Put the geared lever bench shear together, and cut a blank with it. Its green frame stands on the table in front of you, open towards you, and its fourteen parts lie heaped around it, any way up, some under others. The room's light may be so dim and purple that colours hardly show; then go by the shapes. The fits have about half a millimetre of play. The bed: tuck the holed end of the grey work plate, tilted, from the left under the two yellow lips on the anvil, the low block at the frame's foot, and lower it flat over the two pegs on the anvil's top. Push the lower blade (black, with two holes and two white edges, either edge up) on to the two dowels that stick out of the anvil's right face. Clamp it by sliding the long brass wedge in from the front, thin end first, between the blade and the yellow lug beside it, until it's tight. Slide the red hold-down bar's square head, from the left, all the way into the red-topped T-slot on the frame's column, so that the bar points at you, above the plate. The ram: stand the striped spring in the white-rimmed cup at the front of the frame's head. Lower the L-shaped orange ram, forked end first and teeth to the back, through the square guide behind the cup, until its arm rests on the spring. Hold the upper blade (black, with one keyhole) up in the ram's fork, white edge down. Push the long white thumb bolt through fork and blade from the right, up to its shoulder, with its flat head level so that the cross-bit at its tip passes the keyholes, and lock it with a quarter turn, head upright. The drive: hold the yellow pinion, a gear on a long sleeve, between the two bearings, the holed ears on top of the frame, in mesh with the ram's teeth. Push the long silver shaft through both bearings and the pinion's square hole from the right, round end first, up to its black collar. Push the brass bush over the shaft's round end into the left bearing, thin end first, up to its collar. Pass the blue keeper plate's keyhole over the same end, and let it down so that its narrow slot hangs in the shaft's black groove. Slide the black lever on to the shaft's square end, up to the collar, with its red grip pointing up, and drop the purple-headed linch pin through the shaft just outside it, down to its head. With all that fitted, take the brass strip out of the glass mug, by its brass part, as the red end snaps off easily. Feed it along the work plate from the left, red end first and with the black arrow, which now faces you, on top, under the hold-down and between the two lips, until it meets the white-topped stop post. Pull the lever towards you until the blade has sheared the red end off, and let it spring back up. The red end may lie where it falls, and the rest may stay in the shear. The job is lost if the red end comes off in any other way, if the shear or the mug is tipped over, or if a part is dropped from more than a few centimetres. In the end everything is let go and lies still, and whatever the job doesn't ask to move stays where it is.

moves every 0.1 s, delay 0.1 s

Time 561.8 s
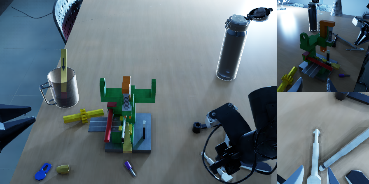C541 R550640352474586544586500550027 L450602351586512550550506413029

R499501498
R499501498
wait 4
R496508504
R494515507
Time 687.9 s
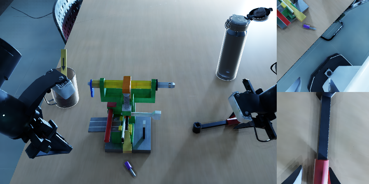C541 R566648388443581516478466592029 L470605332557580518558475423032

R493502504
R494502504
R496501503502499500471
R498500502501499499471
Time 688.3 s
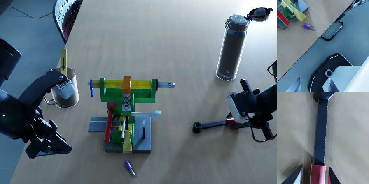C541 R564649388442580517478465591017 L470605332557580518558475423032

R499500502501500499484
R499500501501500499484
R500500501501500500484
hold
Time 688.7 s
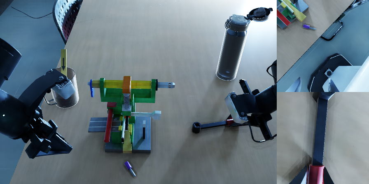C541 R564649388442580517479465591017 L470605332557580518558475423032

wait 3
R500487501 L500500500498497500500
R501475501 L500501500496495499500
R490467494505496500490 L500501500495494499489
R479467487508492501490 L501501500495494499489
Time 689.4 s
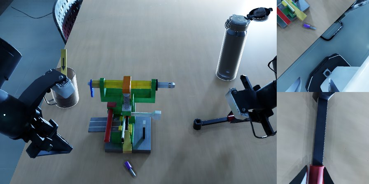C541 R564643388444581518477463590017 L470605332557580518562473426028

R481479491507493502490 L501501500497496499493
R478485491509492503490
R473487486512490503490
R478485489511491503490
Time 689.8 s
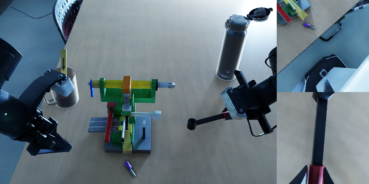C541 R556638383442579520467455583017 L470605332557580518564470429022

R473482491513490504490
R471484486514488504490
R478486489511491503490
R474484490513490504490
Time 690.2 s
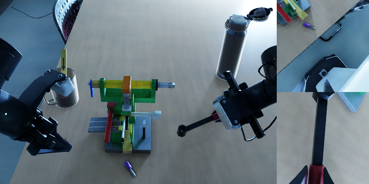C541 R546632379438575524458443570017 L470605332557580518564470429022

R472485486514488503490
R478486489511491503490
R475484489512490504490
R472484486514488504490
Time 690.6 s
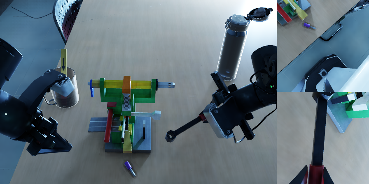C541 R539629374435571527451433556017 L470605332557580518564470429022

R478486489511490503490
R475484489512489503490
R473485485514488503490
R477487488511491503490
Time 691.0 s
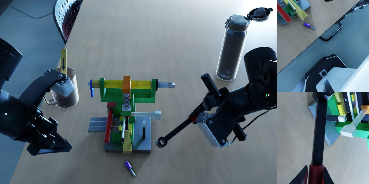C541 R531625369431567528446427541017 L470605332557580518564470429022

R476485488511490504490
R473485486513488503490
R477486488511490503490
R475485487512489503490
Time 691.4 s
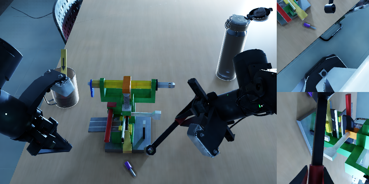C541 R521620363426561528442421520017 L470605332557580518564470429022

R472485485513489503490
R476486488511490503490
R475485488512490503490
R473486486513489503490
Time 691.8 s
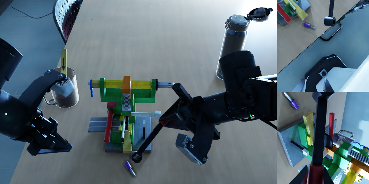C541 R513617359423557528442419504017 L470605332557580518564470429022

R475487487511490502490
R475486488512490502490
R472486486513489502490
R475487488512490502490
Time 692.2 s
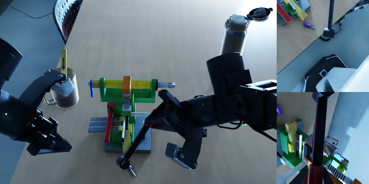C541 R502612353418551525444419482017 L470605332557580518564470429022

R475487489512491502490
R472486488513490502490
R473487488512491502490
R475487489511492502490
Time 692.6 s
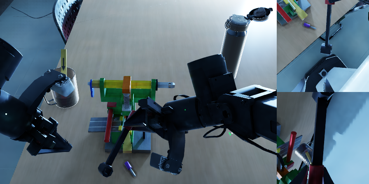C541 R492608348414547521448422465017 L470605332557580518564470429022

R477488491510492502490
R477488491510492502490
R481489494509494502490
R487492498506496501490
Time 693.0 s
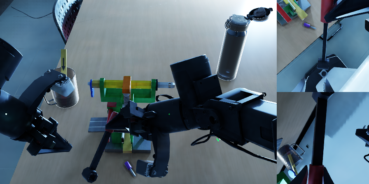C541 R484605344412544519453426452017 L470605332557580518564470429022

R490493499505497501490
R490494499504497501490
R489495498504497501490
R490495499504497501490
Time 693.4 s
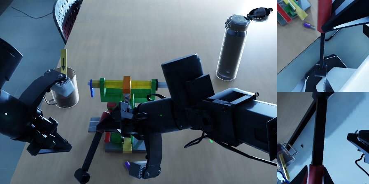C541 R482604342412544517454428448017 L470605332557580518564470429022

R491495499504498501490
R491494499504498502490
R491494499504497502490
R494495501503498502490
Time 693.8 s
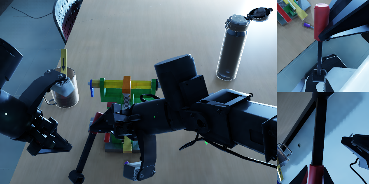C541 R478603341411543517456430443017 L470605332557580518564470429022

R496496502
R497496502
R498497501
R498497501
R498497502
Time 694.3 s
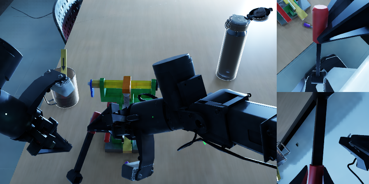C541 R478603341411542517456431443017 L470605332557580518564470429022

R498498501
R499498500
hold
hold
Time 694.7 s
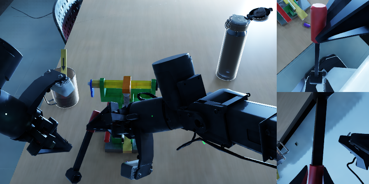C541 R478602341411541517457431442017 L470605332557580518564470429022

hold
hold
L504507502
L508512503501500500500
L508511503
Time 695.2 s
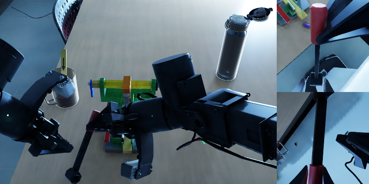C541 R478602341410541516457431442017 L471607333557580518564470429022

L507508504
L506507504
L505508503
L505506503
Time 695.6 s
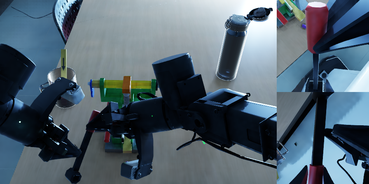C541 R478602341410541516457431442017 L474611333557580518564471429022

L505506503
L504506502
L504506502
L503504502
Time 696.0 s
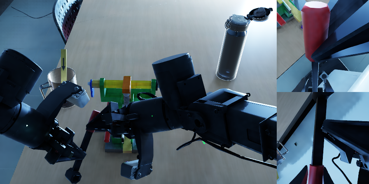C541 R478602341410541516457431442017 L475613334557580518564471429022

L502501502501499500479
L500500501501499500479
L500500501501500500491
L499499500501500500495
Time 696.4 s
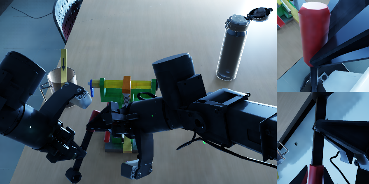C541 R478602342410541517457431442017 L476614334557580519564471429006

L499499500501500500495
L499500500500499500495
hold
hold
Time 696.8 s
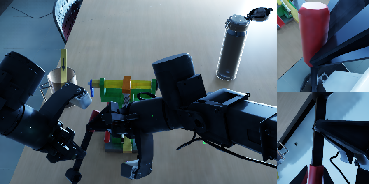C541 R478602341410541516458431442017 L476614334557580519564471429006

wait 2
R500500500500500499514
R500500500500500499512
R500501500500500499509
R500504500
R500503500
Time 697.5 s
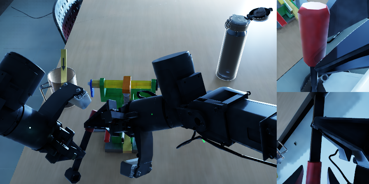C541 R477601342410541516458431441027 L475614335557580520565472430006

R500502500
R507498499
R513495498
R522490495
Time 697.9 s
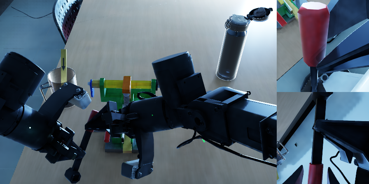C541 R478602341411542516457431442027 L475614334557580520565471429006

R528487494
R526491495495501502500
R522496497490503504500
R521499497485505506500
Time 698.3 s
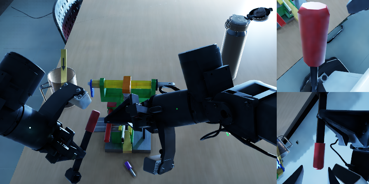C541 R489597341410541517457428446027 L476614334557580520565471429006

R523497498482507507500
R523495498480507507500
R523495498480507507500
R523496497479507507500
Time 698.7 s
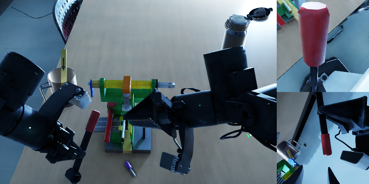C541 R498596341409537518459415467027 L476614334557580519565471429006

R523496497479508507500
R523496497479508507500
R523496497479507508500
R523497497479507508500
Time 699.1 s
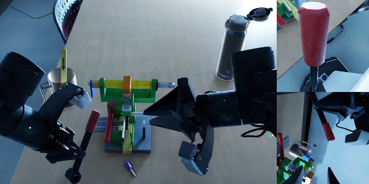C541 R507594341408533520465407492027 L476614334557580519565471429006

R523497497479507507500
R523496497478507507500
R523496497478507508500
R523495497479507508500 L512496500504496500495
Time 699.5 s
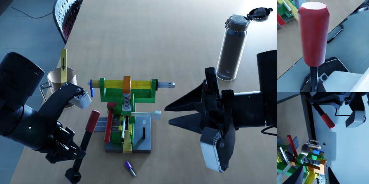C541 R516593341407530522474405518027 L476614334557580519565471429006

R522495497479507508500 L524493500508492500495
R521496497479507507500 L533490506513488499495
R521496497480507507500 L534490512514484499495
R514496497486504506500 L524493513511486499495
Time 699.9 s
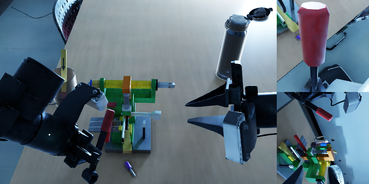C541 R524591342407527525485411542027 L487611334555576534571479433006

R514496497486504506500 L524493516511486499495
R516495497484505506500 L528491520513484499495
R514496498486505505500 L524491516511487498495
R514497497486504506500 L522490520511487498495
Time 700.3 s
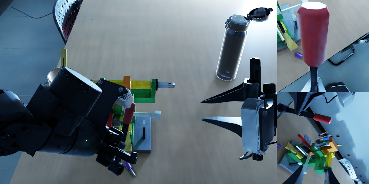C541 R530590341408526528493417556027 L497610337549571550580486441006

R516497498485505507500 L525488525513485498495
R514497498486504506500 L523490521512487498495
R513497498486504506500 L521489522512487498495
R515496497485505507500 L523487527513486498495
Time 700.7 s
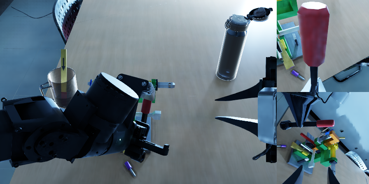C541 R536589342408525530502427568027 L505608344542564564587492452006

R514497497487505506500 L521489525512487498495
R513496497486504506500 L519489527512487499495
R514496498485504507500 L520487530513486499495
R514496498486505507500 L519488529512487498495
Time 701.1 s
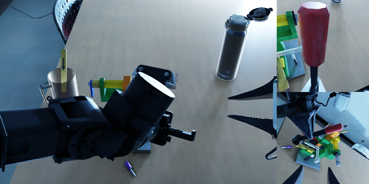C541 R542588342409525532511439578027 L515605354532554578593497463006

R514496497487505507500 L517489529512487498495
R515495498486505507500 L518488532512486498495
R513496498486504507500 L517488531512487499495
R512496497488504507500 L514489531512487499495
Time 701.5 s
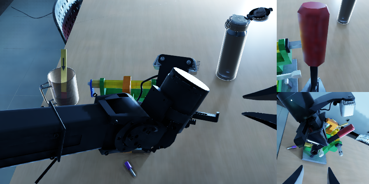C541 R548587342410525535520453586027 L523603365522544587597500476006

R510496497489504506500 L512488531511488499495
R507496498492503505500 L508490526509489499495
R503497498495502504500 L505491523508491500495
R500498499497501503500 L503492520507492500495
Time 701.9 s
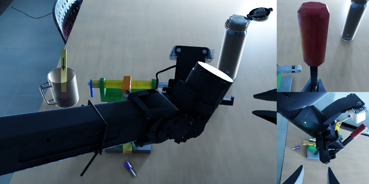C541 R551587342410525536525461589027 L529601374513535593599500486006

R499498499498500503500 L502493517506493500495
R499498499498500503500 L501493515505493500495
R499498499 L499493511504494500495
R499498499 L494496508503495501495
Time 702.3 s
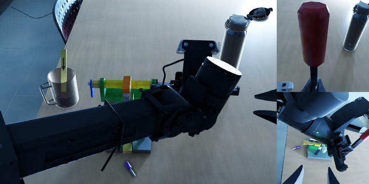C541 R551587342410525536525462589027 L531600379509530595600500491006

R499498499 L490496507503496501495
L489495507503496501495
L489494507503496500495
L489491506504496499495
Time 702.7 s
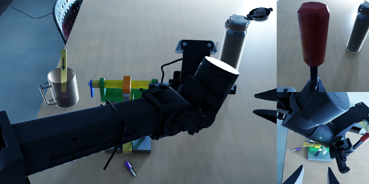C541 R551586341410524536526463589027 L529601382507530595600502492006

L491491504503496499495
L493489502503497499495
L495489501503497499495
L495489501503497499495
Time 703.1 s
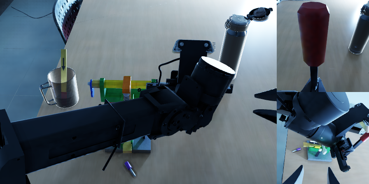C541 R551586341410524536526463589027 L528602383506529596600502493006

L495490501503497499495
L495490500502497498495
L496492500
L498495500
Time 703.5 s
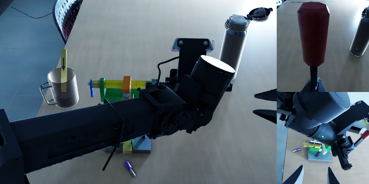C541 R551586341410524536526463589027 L527600383504527596600502495006

L499498500
hold
hold
hold
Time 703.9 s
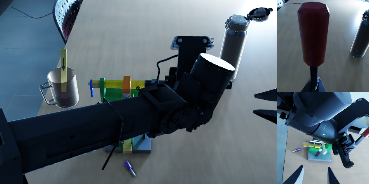C541 R551586341410524536526463589027 L527599383504527596600501496006

L498499498499500501495
L496498496498500501495
L496499497
L496500498
L495504499
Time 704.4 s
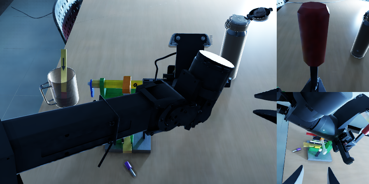C541 R551586341410524536526463589027 L526598382503528596600501496006

L494503501
L493500502
L494500502
L494500502
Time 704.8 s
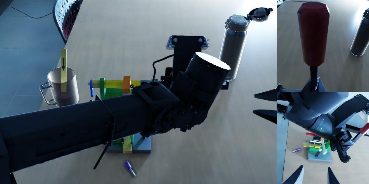C541 R551586341410524536526463589027 L525599381506529596600500494006

L494501503
L495501503
L495501503
L495501503
L495501503
L495501502
L495501502
